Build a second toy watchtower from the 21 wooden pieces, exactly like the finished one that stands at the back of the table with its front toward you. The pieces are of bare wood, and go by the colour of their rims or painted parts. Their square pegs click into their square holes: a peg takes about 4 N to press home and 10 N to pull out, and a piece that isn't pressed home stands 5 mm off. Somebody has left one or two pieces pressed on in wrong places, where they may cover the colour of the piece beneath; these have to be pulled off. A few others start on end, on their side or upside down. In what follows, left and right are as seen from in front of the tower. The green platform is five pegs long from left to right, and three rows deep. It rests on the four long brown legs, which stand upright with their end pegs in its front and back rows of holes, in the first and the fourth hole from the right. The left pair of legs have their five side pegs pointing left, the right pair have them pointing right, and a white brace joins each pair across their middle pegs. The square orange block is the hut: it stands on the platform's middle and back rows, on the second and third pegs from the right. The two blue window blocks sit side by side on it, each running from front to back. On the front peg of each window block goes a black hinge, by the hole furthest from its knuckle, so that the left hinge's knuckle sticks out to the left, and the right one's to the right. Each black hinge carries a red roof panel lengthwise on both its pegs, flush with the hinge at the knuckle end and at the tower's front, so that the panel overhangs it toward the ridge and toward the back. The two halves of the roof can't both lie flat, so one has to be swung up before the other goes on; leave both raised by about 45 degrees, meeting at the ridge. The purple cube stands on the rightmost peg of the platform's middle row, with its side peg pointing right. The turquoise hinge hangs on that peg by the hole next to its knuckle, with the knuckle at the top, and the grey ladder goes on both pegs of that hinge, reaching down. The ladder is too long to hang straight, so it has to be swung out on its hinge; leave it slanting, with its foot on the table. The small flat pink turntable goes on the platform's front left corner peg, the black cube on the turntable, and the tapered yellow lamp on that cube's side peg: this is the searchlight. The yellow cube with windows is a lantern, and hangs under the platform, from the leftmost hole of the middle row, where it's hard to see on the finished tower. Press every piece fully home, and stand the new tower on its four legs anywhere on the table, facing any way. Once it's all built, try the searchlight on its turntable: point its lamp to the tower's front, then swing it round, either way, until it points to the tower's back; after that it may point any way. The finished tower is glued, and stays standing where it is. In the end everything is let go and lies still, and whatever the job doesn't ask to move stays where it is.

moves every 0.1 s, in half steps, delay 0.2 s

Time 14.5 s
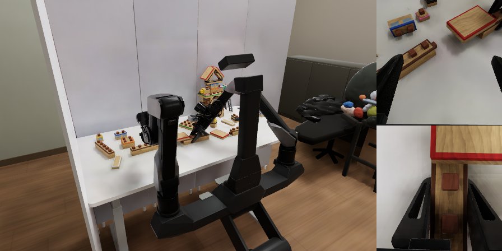C525 R504655533437570467455501589031 L470625497513538592599505484098

L529524554492538501500
L531522553494538502500
L531522553494538502500
L531522553494538500500
L530522555494538500500
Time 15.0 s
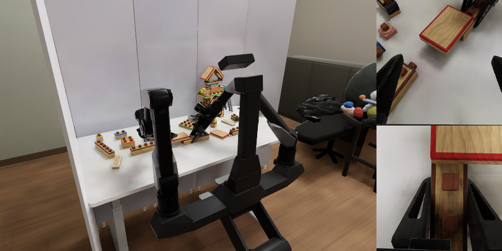C525 R504655533437570467455501589031 L477630508541543580588505452098

L530522555494538500500
L531522555494538502500
L528520550494534502500
L525516542496530499500
L521514535496524499500
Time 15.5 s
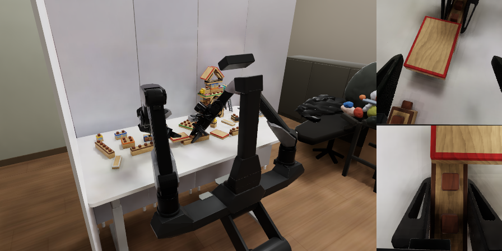C525 R504655533437570467455501589031 L484636520564548560568503426098

L512508523498514501500
L511506520498512501500
L512506517498512501500
L511502520500512500500
L510506516499512498500
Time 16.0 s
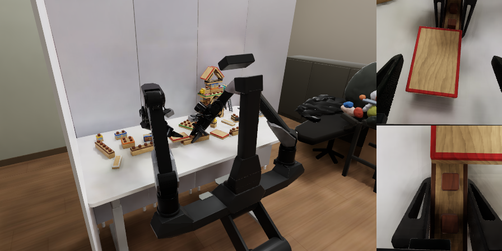C525 R504655533437570467455501589031 L488638526572550548555501416098

L509506514498510501500
L509506514498510501500
L511504515500510500500
L506504513500506500500
L504502505
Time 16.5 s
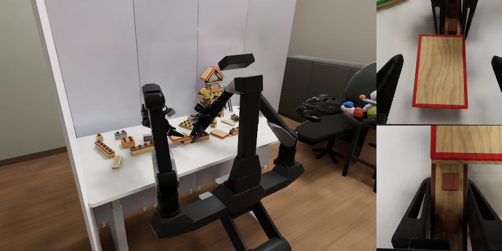C525 R504655533437570467455501589031 L490639529576550541547500412098

hold
hold
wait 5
L506514504
R501498502 L510528509
L513534508
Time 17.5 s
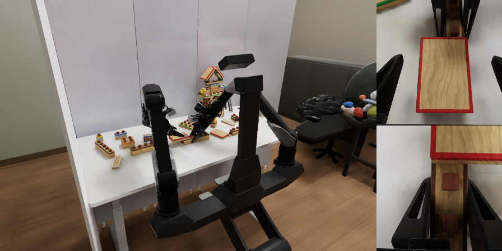C525 R504655533437570467455501589031 L491640531577550540546500411098

L516536503
R511520501497502492490 L513528502
R521536499497502486490 L508522499
R527546497497502484490 L504516499
R526546495496502482490 L504512499
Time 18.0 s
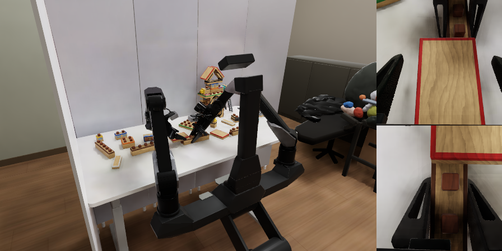C525 R504655533437571467455501589031 L493646533577549539545501411098

R532554493495502480490 L501508497496500499460
R537562491496504476490 L501506497496500499460
R541566490496504476490 L499504498498500501460
R544570491495504474490 L498500501500500500460
R545574491494504470490 L500500500500498500460
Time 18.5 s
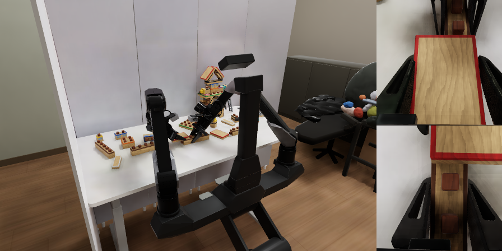C525 R504655533437571468455500589031 L494648533578550538545499411065

R549578490493504468490 L498500501500498500460
R551584489493504468490 L500500500500500500460
R556586489493504467490
R556586489493504467490
R554586490493504467490
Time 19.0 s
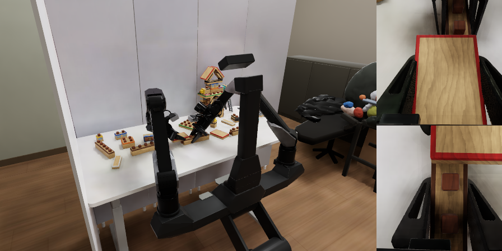C525 R504655533437571468455500589031 L494648533578550539545499411063

R553586488493504467490
R554586490493504467490
R554586490493504467490
R553586488493504467490
R553586488493504467490
R554586490493504467490
R554586490493504467490 L501492502502500499490
R554586490493504467490 L501484504504502499490
R553586488493504467490 L504480507506502498490
R553586488493504467490 L504474507508502497490
R553586488493504467490 L505468509509502497490
R554586490493504468490 L505468509509502495490
R553586488493504468490 L507460508511502494490
R553586488493504467490 L508454510514504493490
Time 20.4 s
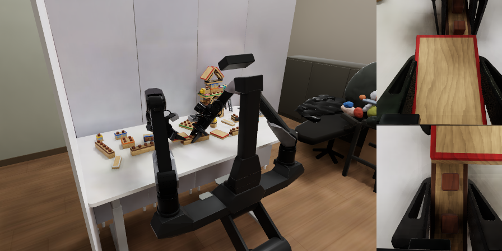C525 R504655533437571468455500589031 L494648533578550538545499411063

R554586490493504467490 L508454510515504495490
R554586490493504467490 L508446512516504492490
R553586488493504467490 L508438512518504492490
R553586488493504467490 L508438512518504492490
R554586490493504467490 L511432513520506491490
R554586490493504467490 L511424513522506490490
R553586488493504467490 L511424513522506490490
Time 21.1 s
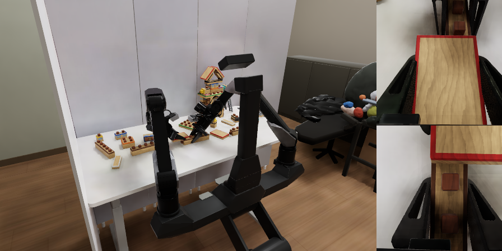C525 R504655533437571468455500589031 L494648533578550538545498411063

R553584488492504469490 L509430514523506492490
R557592487493504467490 L502482506507502502490
R550582487492504469490 L500504500
R550582487492504469490
R551582489492504469490
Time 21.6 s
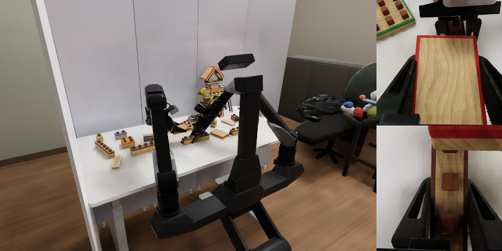C525 R505655533437571468455500589031 L495636534581542541543506410063

R551582489492504469490
R550582487492504469490
R550582487492504469490
R537560490494502477490 L481506481500486500490
R525540492495500485490 L460510459498474501490
R521534493495500487490 L462512450496476499490
R509514495496500495490 L455508450497474499490
R494494496497498503490 L452512445497470497490
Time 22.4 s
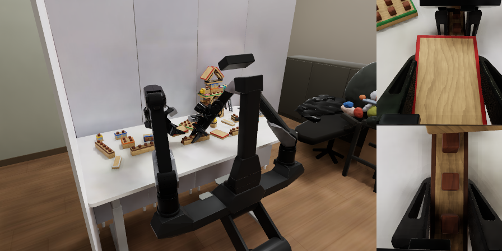C525 R505655533437571468455500589031 L492638531577542548550506414063

R492488496498498505490 L458512451495474498490
R495492498499498503521 L458512451496474499490
R498496501501500502521 L452510447496470499490
R498498501500500500518 L458510451495474498490
L460510450497474497490
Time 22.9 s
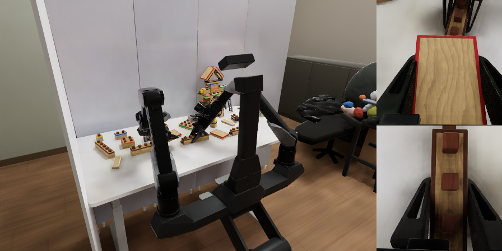C525 R504655533437570468455500589040 L482640521565543563568505426063

L454512446497470499490
L460510452497474499490
R517480507 L460510452497474497490
R530456515500502500500 L452512447497468497490
R527450518 L460512450495472498490
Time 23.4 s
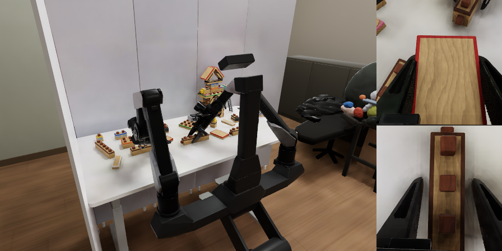C525 R504654533437571467454501589050 L472641510551543575582504443063

R528450526502510506509 L460510450495474498490
R536458526502514506509 L454510446497470497490
R533468523501512504505 L459510453497472497490
R534474526503518508505 L462512452497472497490
R541484533503528508505 L454510446497470499490
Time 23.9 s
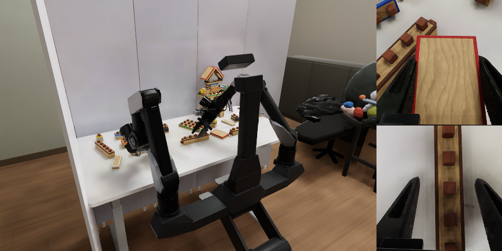C525 R512647536436570470459501591058 L462643499533544584593502463063

R541490526502524506500 L462510452497474497490
R539488529503524508500 L460510452497472497490
R543492534503530509500 L454512446497468499490
R541496528502526506500 L462512452497474497490
R541496528502526506500 L462512452499474496490
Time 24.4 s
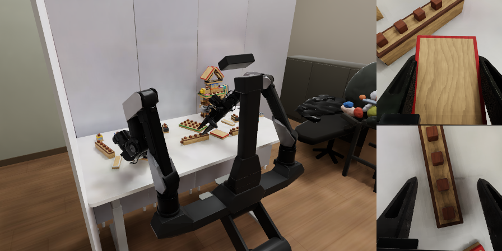C525 R520645543427567484478498597062 L451645489514544589599502484063

R541494533503530508500 L457510447499470496490
R539498527502526506500 L465512453497472497490
R538498529504526505500 L463510453499472496490
R541498534504530507500 L456512445499468496490
R537500528502524506500 L465510453499472498490
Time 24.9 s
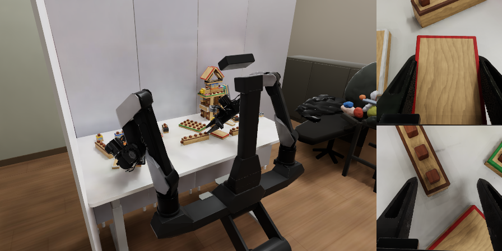C525 R529645549423564502500497600062 L441647478495546589600501505063

R537500528500526506500 L464510451499474496490
R522498522501518504500 L479508469499484496490
R512500511501508502500 L492506484499492496490
R501498504 L503504497
L503502497
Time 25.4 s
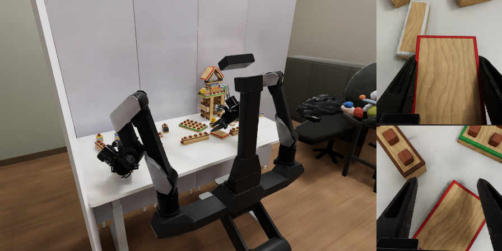C525 R536646555422560517519496598062 L432648469479547586597500523063

L503502497
hold
hold
hold
R528500507501514502500 L512504498500512500490
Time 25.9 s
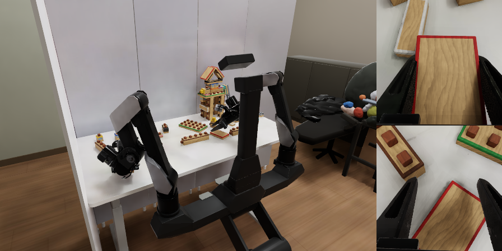C525 R536646555422560518520496598062 L433649468480548586597500523063

R555502513502528506500 L521508495500524500490
R564504520502536506500 L517512494501526497490
R558504527503536508500 L513514494501524497490
R537504540503534508500 L509524495501518497490
R525508549502534506500 L505532496501512497490
R504510562502534506500 L503528497499506496490
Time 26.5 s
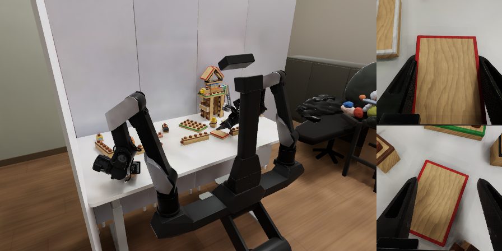C525 R547645561426555539544497590062 L439652467498547588600500503063

R492512562499530504500 L502518499
R488512551499520503500 L500508500
R486510539501514502500 L500504500
R488512534500514500500
R485510530498510501500 L502504499
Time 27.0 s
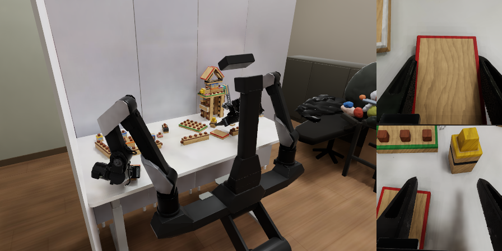C525 R547645574435550557565498576062 L439656467502547588600499498063

R486510522498506501500 L502504499
R489508518500506500500 L502504499
R493508517500506500500
R493506515498506501500
R494508513
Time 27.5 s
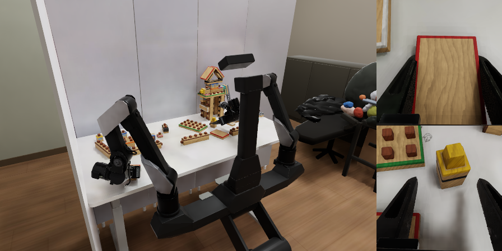C525 R545646580439549562571499570062 L439656467502547588600499498063

R494506515499504498500
R496506512
R496506506
R498506501
R500504500
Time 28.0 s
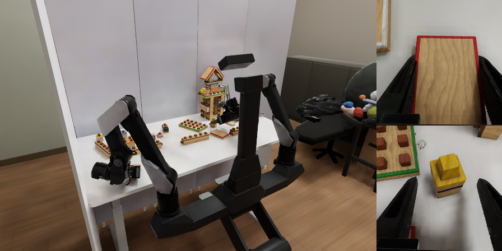C525 R544646583441549564574499568062 L439656467502547588600499498063

R500504500
hold
hold
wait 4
R500500500500490500500 L500504500497500499521
R501500502500478500500 L500504500497500499521
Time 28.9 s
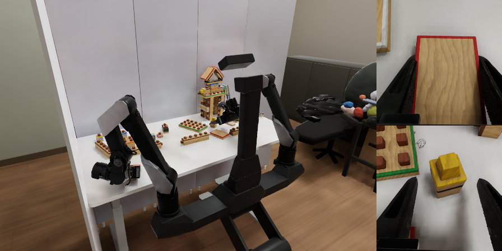C525 R544647583441549564574499568062 L439656467502547588600499498063

R506500506500474500500 L500502500497500499518
R511500509500476500500
R511500509500478500500 L503470503
R510500509500478500500 L508442506496498499500
R507498508500484500500 L505438509
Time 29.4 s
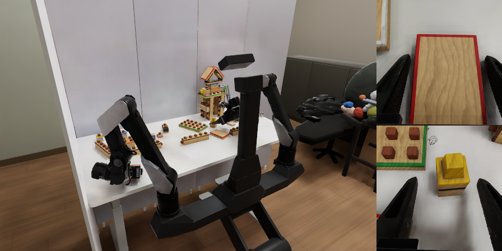C525 R543647583430550551558500581062 L440656467502548588600497499082

R507500508 L510436516497502510500
R503500503 L522436520493502504500
L525430523494504506500
L526432527494504506500
L531432529492504507500
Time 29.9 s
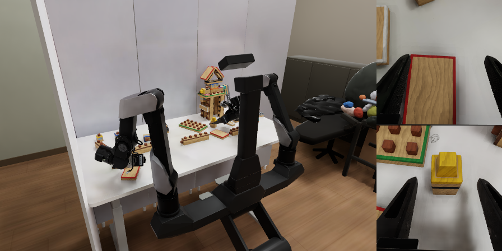C525 R544647584426550544551500586062 L444643469502553585600495501083

L536428532490506508500
L525448523496506508500
L527448524496506508500
L534446524490504501500
L538430531494508506500
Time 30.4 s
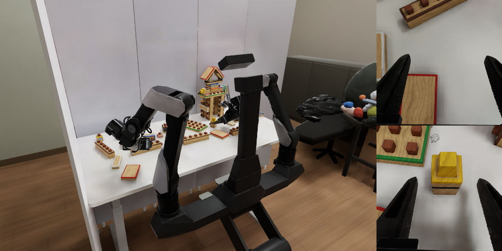C525 R544647584425550544551500586062 L450631474501561579600497501083

L527446524498506505500
L526456521497506503500
L525462519496504501500
L524460519499504503500
L520466514499504503500
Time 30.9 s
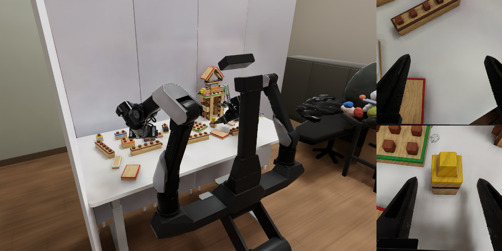C525 R544647584425550544551500586062 L456621479501568574600497501083

L517472511
L514476510499504503500
L513480508
L511480509
L511480509500502500500
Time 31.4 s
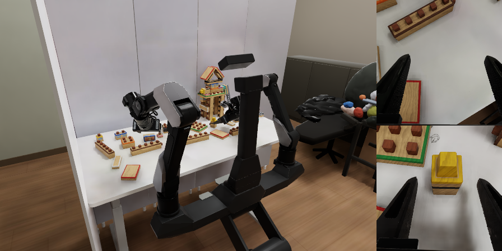C525 R544647584425550544551500586062 L459615481501570571600499500083

L511480509
L511484507
L507490502
L503494501
L503494501
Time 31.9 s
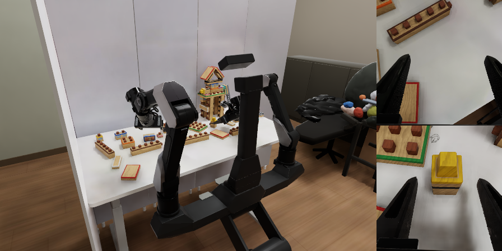C525 R544647584425550544551500586062 L461613483501571571600499500083

L503494501
L503494501
L503494501
L503496501
hold
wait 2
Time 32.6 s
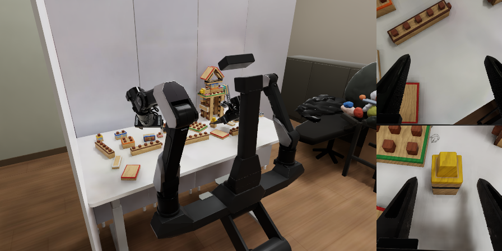C525 R544647584425550544551500586062 L461612483501570571600499499083

R493512504
R485526505501500502500
R482536508
R483542506
R485534505
R487526505
R492514503500500500460
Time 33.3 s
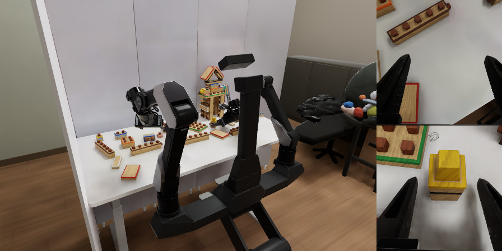C525 R542652586425549545551499586062 L461612483501570571600499499083

R496506499500500500460
R497502499500500500460
R497500499500502500468
R498500501500502500469
R497500499500500500469
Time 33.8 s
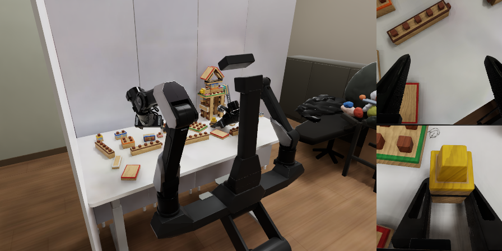C525 R541655586425549544551499586031 L461612483501570571600499499083

R497500499500500500469
R495474487500496500490
R492446475500492500490
R481428451501484504490
R470416438507476508490
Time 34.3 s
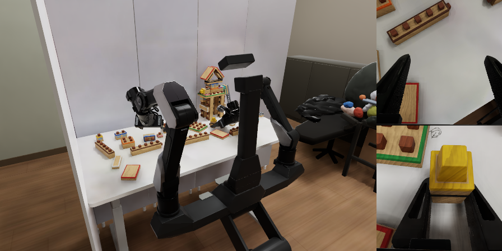C525 R540654585426551543550500586031 L461612483501570571600499499083

R468428431507474508490
R472444429504476507490
R473454433502478506490
R474458431501476504490
R472456431504476505490
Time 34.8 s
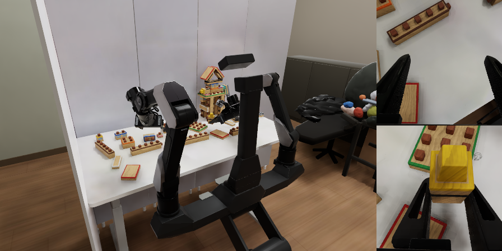C525 R534642570417548530534501594031 L461612483501570571600499499083

R473456433504478505490
R472456431504476505490
R472456429502476506490
R473456433502476506490
R472456431502476506490
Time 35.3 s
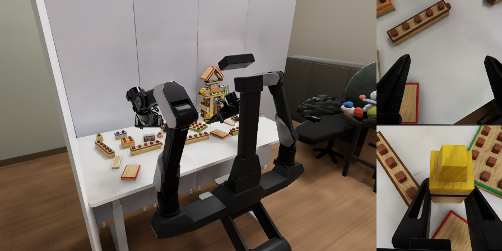C525 R528635555413547514516501599031 L461612483501570571600499499083

R472456431503476508490
R474458435504478507490
R483472457503486503490
R488474464501488504490
R488476466501488504490
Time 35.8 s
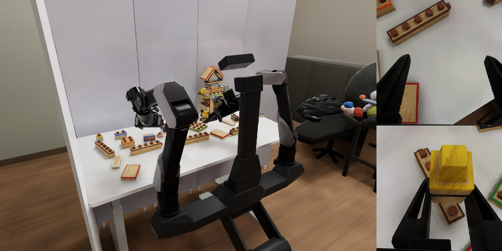C525 R523627540410544498498500600031 L461612483501570571600499499083

R488476466501488504490
R488478472501490504490
R492482477501492504490
R494484481503494503490
R494486483503494501490
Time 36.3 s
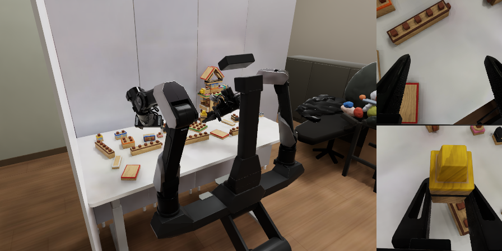C525 R520624533410543491490500599031 L461612483501570571600499499083

R495484485501494502490
R495484487501494504490
R495486485501494504490
R497490491
R499492496
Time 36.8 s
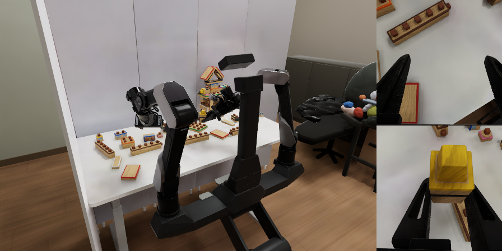C525 R519622529410542487485500599031 L461612483501570571600499499083

R500494500
R500494500
R500494500
R500494500
hold
hold
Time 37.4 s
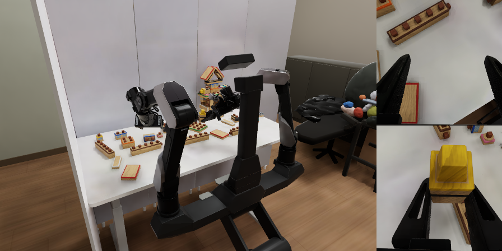C525 R518621528410541486484499599031 L461612483501570571600499499083

hold
hold
L520498516501514497481
L539494535504530494481
L549492545506538494474
L550496546505538496484
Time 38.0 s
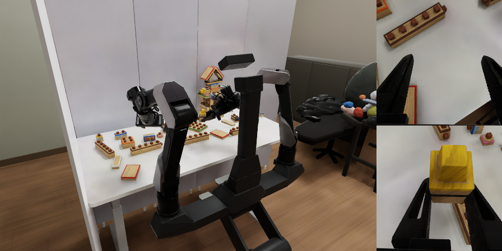C525 R518621528410541486484499599031 L464611485506569572600498493071

L552494546505538496491
L552494546507538496500
L550494546507536496500
L550494546507536496500
L550494546507538496500
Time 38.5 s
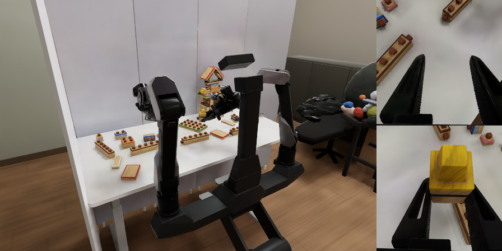C525 R518621528410541486484499599031 L477609495533564569592494462050

L550494546507538496500
L550496546505536496500
L551496544504536494500
L552496546506538494500
L550496546507536496500
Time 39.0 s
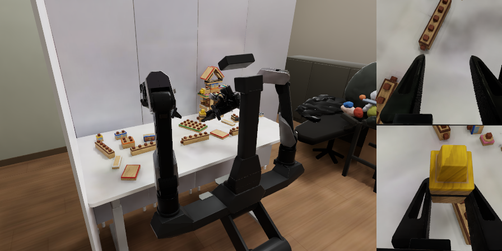C525 R518621528410541486484499599031 L489607506556558559575495434050

L550498546505536496500
L552496546505538496500
L550496546504536494500
L550496546504536494500
L529500530503522497500
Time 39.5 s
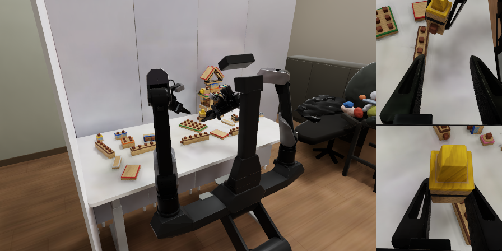C525 R518621528410541486484499599031 L502604516575552541550496413050

L527502529503518497500
L529500524503520497500
L532496527506522498500
L519506519502514499500
L516506516502510499500
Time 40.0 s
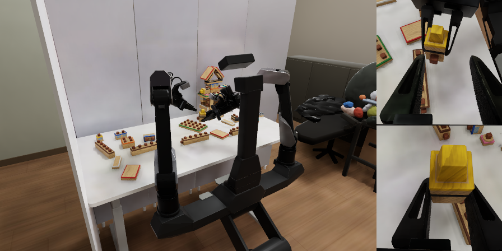C525 R518621528410541486484499599031 L510603523584548526531499405050

L515506514501510497500
L517504513501510497500
L513508513502508499500
L512508511502508499500
L512504511502508499500
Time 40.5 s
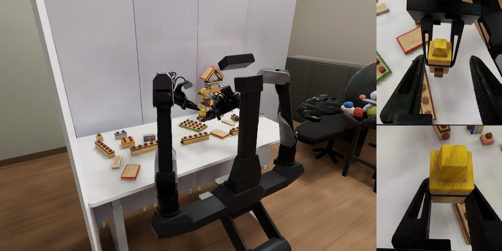C525 R518621528410541486484499599031 L514604526586546519522499402050

L512506511502506499500
L510506509
L506504504
hold
hold
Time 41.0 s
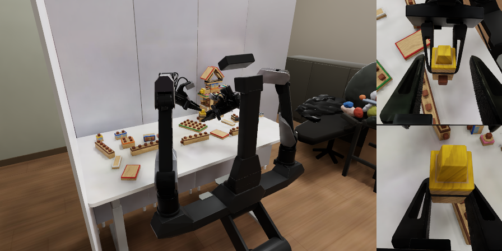C525 R518621528410541486484499599031 L517605528587546516518500402050

hold
L506516504500504500500
L511528507
L513534506499504503500
L511528502
L511522501
